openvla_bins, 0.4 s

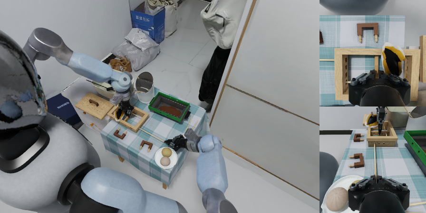R 31 197 1091, -65 9 76, 53 -66 53, 4. L -191 62 1202, 0 62 78, -85 -41 33, 10. Camera 1001, 0 -62 -78

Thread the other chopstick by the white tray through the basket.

124 126 129 128 128 128 0 128 128 128 128 128 128 0
